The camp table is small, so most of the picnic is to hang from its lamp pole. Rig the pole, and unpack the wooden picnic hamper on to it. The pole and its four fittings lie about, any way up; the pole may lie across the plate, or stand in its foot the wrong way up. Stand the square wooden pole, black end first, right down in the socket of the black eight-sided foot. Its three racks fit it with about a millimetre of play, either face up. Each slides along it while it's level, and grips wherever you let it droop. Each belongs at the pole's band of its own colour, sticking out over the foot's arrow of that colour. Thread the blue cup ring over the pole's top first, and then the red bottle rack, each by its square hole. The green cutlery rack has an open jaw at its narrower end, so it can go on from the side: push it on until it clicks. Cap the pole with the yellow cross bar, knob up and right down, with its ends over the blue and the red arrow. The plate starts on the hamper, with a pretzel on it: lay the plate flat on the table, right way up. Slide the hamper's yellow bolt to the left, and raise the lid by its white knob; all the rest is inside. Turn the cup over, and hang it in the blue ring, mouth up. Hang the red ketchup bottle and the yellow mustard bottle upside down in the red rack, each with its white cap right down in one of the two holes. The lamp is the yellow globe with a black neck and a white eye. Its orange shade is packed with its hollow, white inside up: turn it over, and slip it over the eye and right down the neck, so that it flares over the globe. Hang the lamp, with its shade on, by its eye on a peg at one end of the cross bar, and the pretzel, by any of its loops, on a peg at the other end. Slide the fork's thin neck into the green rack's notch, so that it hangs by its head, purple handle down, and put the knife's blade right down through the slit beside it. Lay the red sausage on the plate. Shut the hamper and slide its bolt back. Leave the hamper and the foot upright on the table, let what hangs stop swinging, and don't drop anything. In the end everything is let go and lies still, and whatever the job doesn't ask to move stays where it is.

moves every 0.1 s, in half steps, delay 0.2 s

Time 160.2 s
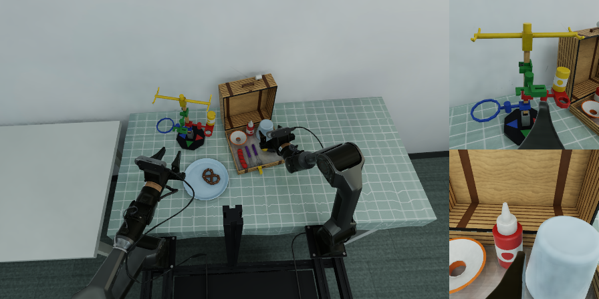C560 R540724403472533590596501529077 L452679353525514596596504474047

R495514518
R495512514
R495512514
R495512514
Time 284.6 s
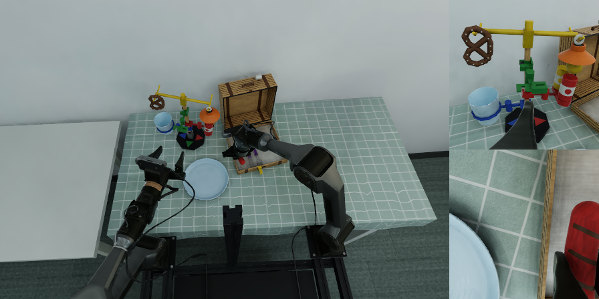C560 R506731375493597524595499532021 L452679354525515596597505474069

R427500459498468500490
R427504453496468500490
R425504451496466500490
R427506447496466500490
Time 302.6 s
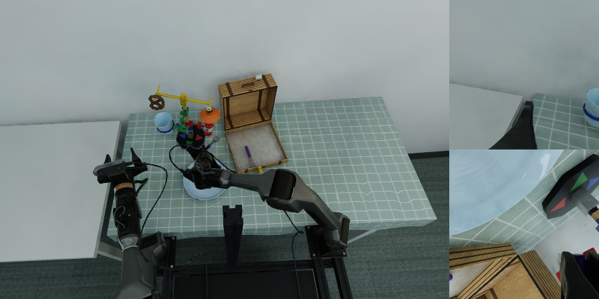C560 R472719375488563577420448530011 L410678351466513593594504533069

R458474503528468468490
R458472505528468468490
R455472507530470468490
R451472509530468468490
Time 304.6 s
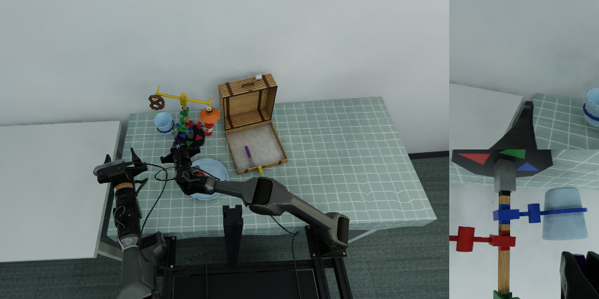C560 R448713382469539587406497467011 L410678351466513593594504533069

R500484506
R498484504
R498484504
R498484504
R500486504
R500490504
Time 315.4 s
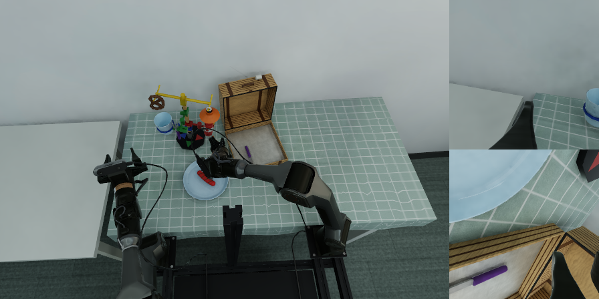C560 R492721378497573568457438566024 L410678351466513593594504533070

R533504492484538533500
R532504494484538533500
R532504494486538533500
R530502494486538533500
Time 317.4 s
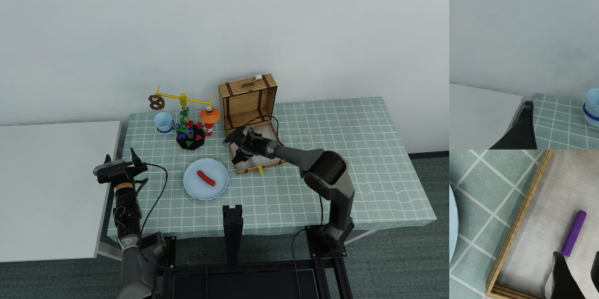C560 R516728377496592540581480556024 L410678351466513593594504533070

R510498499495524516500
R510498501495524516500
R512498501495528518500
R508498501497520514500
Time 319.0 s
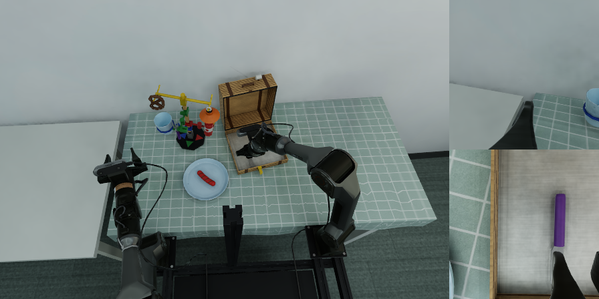C560 R521730378492594534597499526024 L410678351466513593594504533070

hold
R497520508
R495536516
R497536514
R499542514
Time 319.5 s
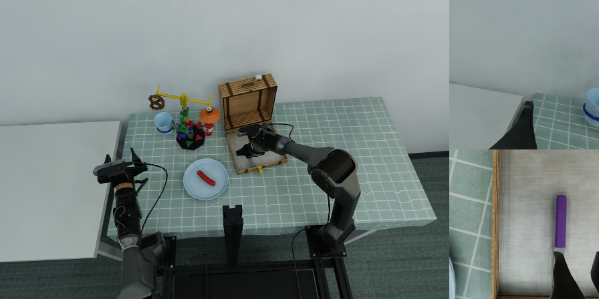C560 R520730379490593535597500526024 L410678351466513593594504533070

R499540512
R499540512500502496500
R499534510
R499528510
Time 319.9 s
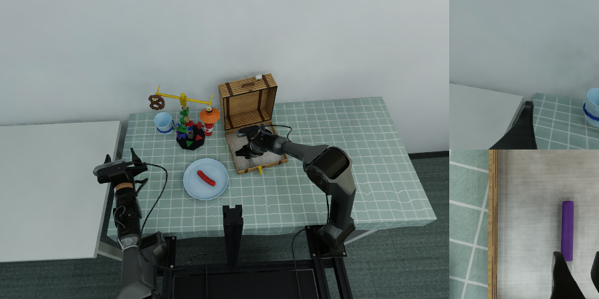C560 R520736380490593535597501525024 L410678351466513593594504533070

R499526510
R497526510
R497526510
R499524512
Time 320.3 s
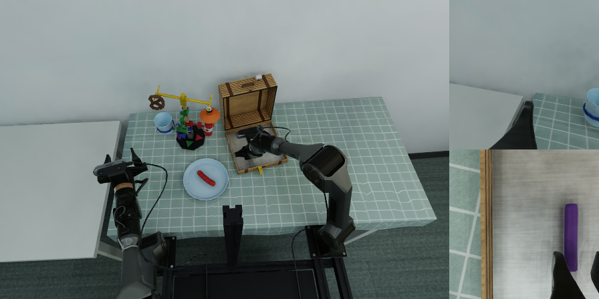C560 R520739381491593535597500524024 L410678351466513593594504533070

R499518510
R499514510
R499510508
R500508506
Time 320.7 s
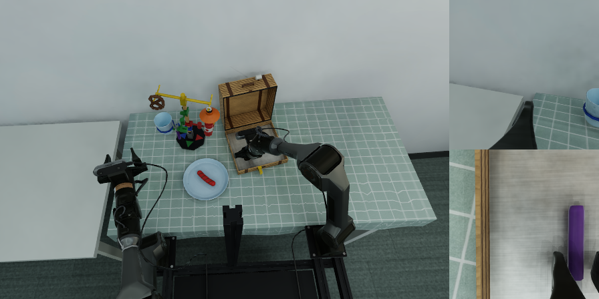C560 R520741382491593535597500524024 L410678351466513593594504533070

R500508506
R500506506
R500506504
R500504502
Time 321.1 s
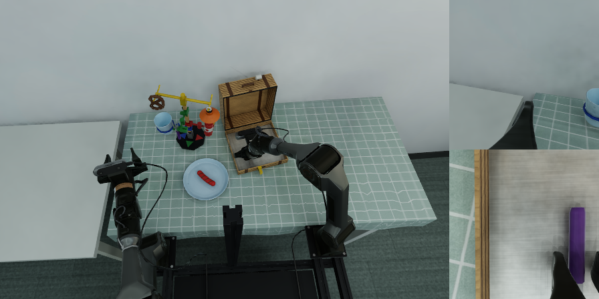C560 R520742382492593535597500524024 L410678351466513593594504533070

hold
hold
hold
hold
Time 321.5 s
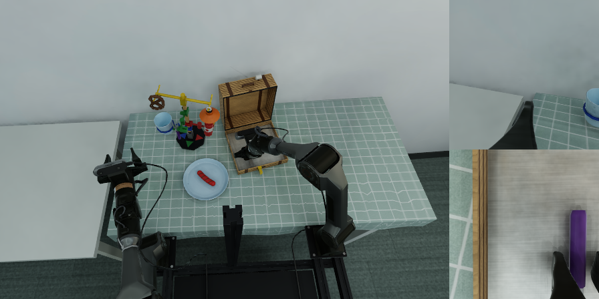C560 R520742383492593535597499524024 L410678351466513593594504533070

R500500500500500500476
R500500500500500500476
R500500500500500500489
R500500500500500500490
R502500500500500500490
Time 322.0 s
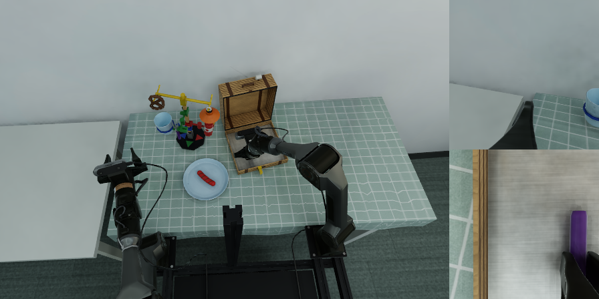C560 R520742383492593535597499524010 L410678351466513593594504533070

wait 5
R500474498 L509500509497504492500
R500448498 L517502517493506483500
R494430498502494504490 L530502528488510473495
R488422497504490506490 L542496537484514467495
R482438499507484513490 L549496539481514461489
R476456498511478515490 L554496538479512458491
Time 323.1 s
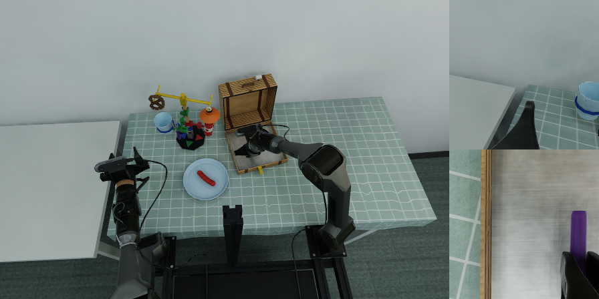C560 R519735383490593536596500527010 L414680354472523593596496529065

R470464500517472517490 L560496536477510456487
R462466501523468522490 L564496534475510458491
R458464501527466522490 L568494531473508458487
R456462503531466520490 L570492527473508462491
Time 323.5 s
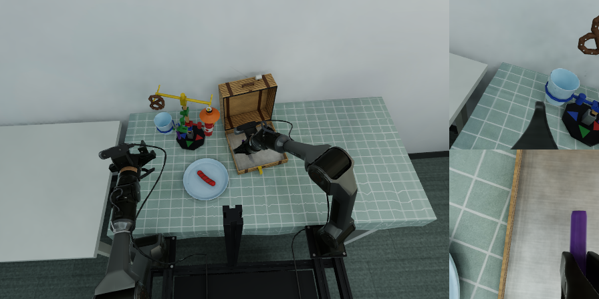C560 R515730383478589540592505540010 L423680361486541590594477525049

R454460501535466518490 L577486523473506460487
R452458501537468517490 L581484520473506460491
R448456496539470515490 L587482516473506460488
R448454494541474513490 L591482512473506460492
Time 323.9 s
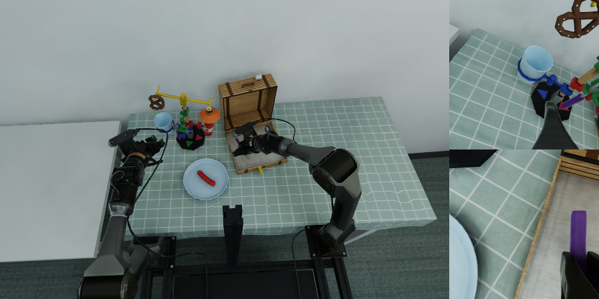C560 R509726384461579548582505557010 L434680365499557582589463527032

R460462493531482510490 L568482507482504471500
R462460491532484508490 L568480503482504473500
R462456491534484508490 L578478503480504473500
R466458492532488506490 L572478503482504475500
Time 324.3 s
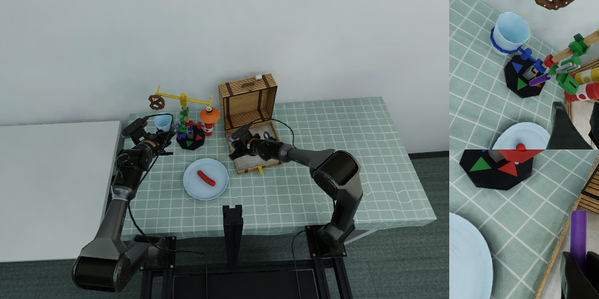C560 R503722384451567556575499567010 L446679367511567574582452531025

R465454490532490506490 L576478501480502475500
R467450490534492504490 L582476502480504473500
R469452490532492504490 L578474501480504475500
R467444488538492505490 L580474499480504475500
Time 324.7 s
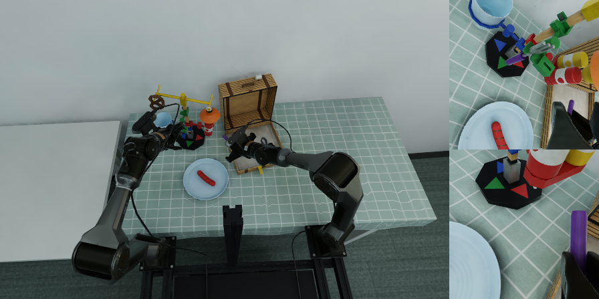C560 R497717383446556563570488571010 L457676368521573566576446536025

R465436484544494503490 L584474496480502475500
R463428481550496501490 L562480496485502481500
R463422481550498499490 L534486494493502489500
R465420484550502499490 L516490495
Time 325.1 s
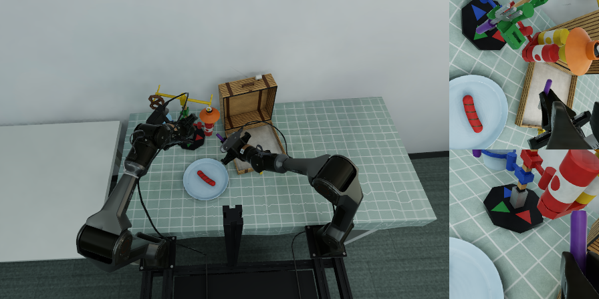C560 R491710381442541570566473570010 L470674369530576557569441542025

R467418486550506497490 L508490497
R479436491536506500490 L508490499
R480442493530508500490 L506490498
R480452493524508500490 L506492498
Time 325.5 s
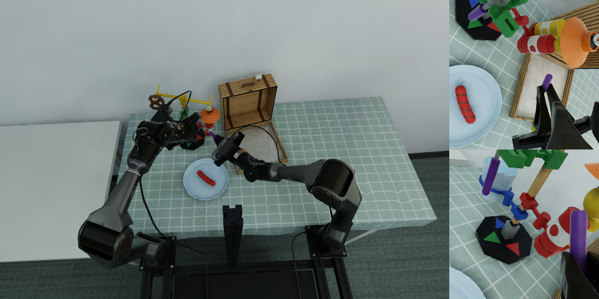C560 R485699379443523579565454560010 L470673368531577556568441543025

R480454495524508498490 L504494498
R480462493522508499490 L502496498
R484468493518506499490
R486474493514506499490
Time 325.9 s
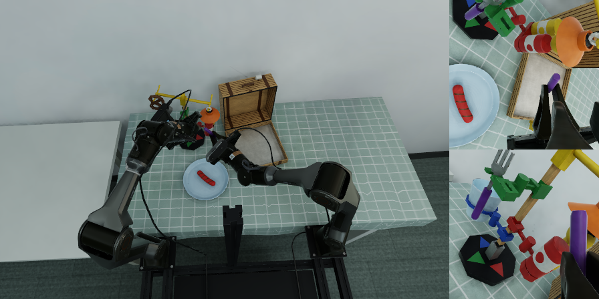C560 R483693379446513583567446551010 L471672368532576556568440542025

R488476493512506499490
R490478493510506501490
R491480491510506501490
R490480493510504501490
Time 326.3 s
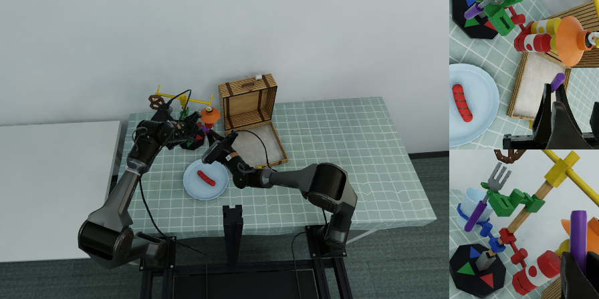C560 R481689378448507585568442546010 L471672368532576556568440542025

R492484493508504501490
R494490496
R496494496
R496494496
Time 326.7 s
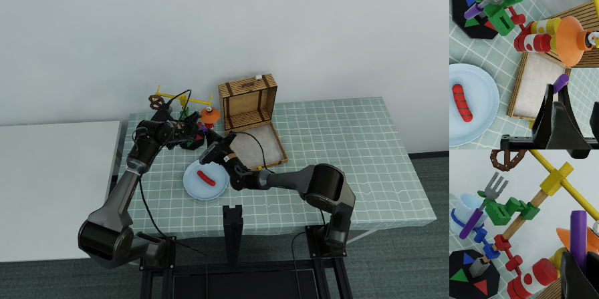C560 R480687377450503586568440542010 L471672368532576556568440542025

R496494496
R496496496
R498496498
hold
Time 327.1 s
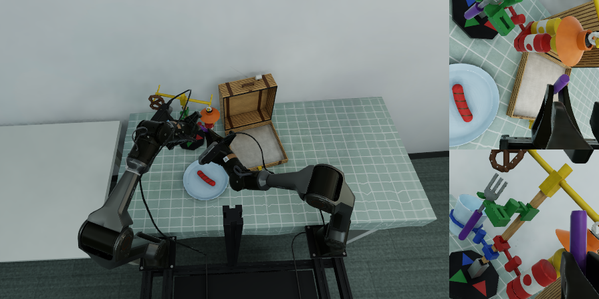C560 R480687377450503587569440541010 L471672368532576556568440542025

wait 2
L507516513
L514528523
L514528523
L512534525500498500500
L510534523
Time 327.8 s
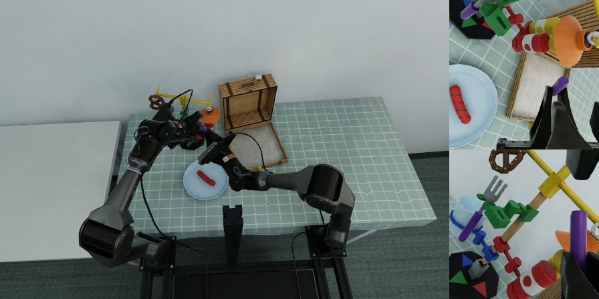C560 R480687377450503587569440541010 L473674370532576556568440542025

L508534523
L507530519
L505526514
L503526514
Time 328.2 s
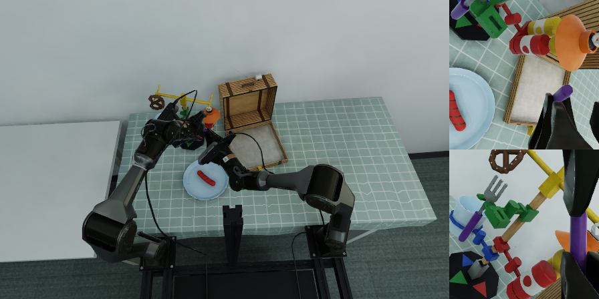C560 R480687377450503587569440541010 L474677373533576556568440541025

L503526514
L503526514
L505526514
L503522510
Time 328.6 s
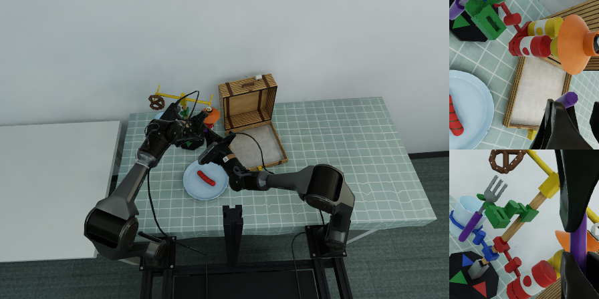C560 R480687377450503587569440541010 L475680375533576557568440541025

L499518508
L498514504
L498512504
L498512504
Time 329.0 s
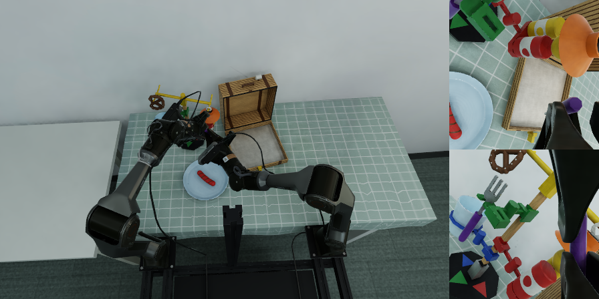C560 R480687377450503587569440541010 L476681376533576557568440541025

L498512504
L498510502
L498508502
L498504502500498500475
L498500502502500500475
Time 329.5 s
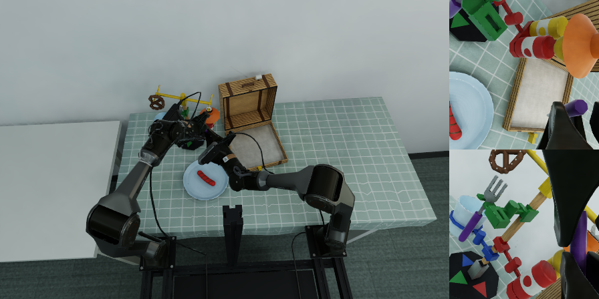C560 R480687377450503587569440541010 L476682376532576556568440542025

L498500500502500500489
L500500500502500500490
L500498500500500500490
L500498500500500500490
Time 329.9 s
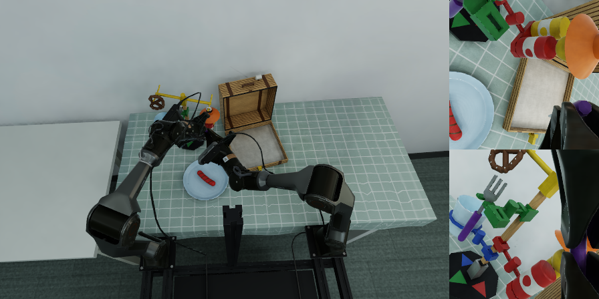C560 R480687377451503587569440541010 L476683376532576556568440542010

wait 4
R500500500498498500517
R500500500498498500517
R498500498500498500513
hold
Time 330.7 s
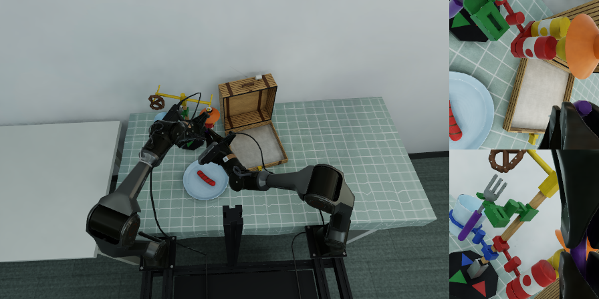C560 R480687377451503587569440541024 L476683376532576556568440542010

hold
hold
hold
hold
